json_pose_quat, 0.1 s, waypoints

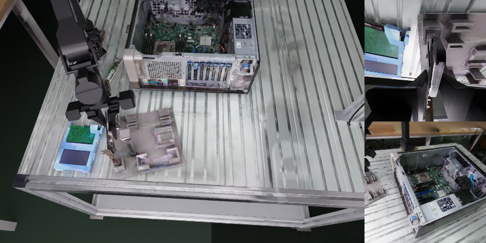R 329 -179 91, 35 -19 -92, 59 80 6, 13. Camera 710 -277 749, -31 34 -89, 74 67 0
{"arm": {"position": [0.329, -0.179, 0.091], "rotation": [0.199, 0.311, 0.929, -0.036], "gripper": 0.013}}

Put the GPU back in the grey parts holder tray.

{"arm": {"position": [0.328, -0.179, 0.085], "rotation": [0.200, 0.319, 0.926, -0.036], "gripper": 0.000}}
